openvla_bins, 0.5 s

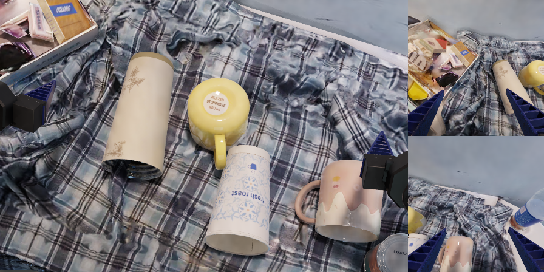R 257 6 708, 9 -52 85, 99 8 -6, 103. L -232 -76 751, 32 -44 84, 94 29 -20, 103. Camera 871, 0 -35 -94

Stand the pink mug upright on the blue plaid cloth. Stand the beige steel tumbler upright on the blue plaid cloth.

106 157 149 105 149 138 255 163 154 144 105 135 94 255
